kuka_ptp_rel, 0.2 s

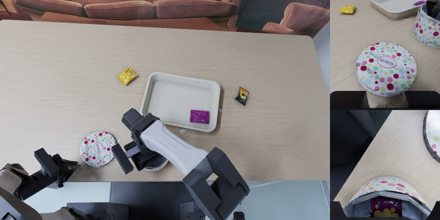R joints 42 106 72 -56 -15 -82, 235 -5 35, -18 19 -96, 83 56 -5, 46. L joints 53 89 32 -48 59 107, 195 273 17, 60 -63 -49, -72 -70 1, 12. Camera 51 -35 838, 41 -2 -91, -1 -100 2

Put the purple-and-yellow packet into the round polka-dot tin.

R: PTP_REL {A1 -0.05, A2 0.46, A3 -0.62, A4 0.86, A5 -0.16, A6 -0.08}
R: GRIP(29.1)
L: GRIP(12.0)
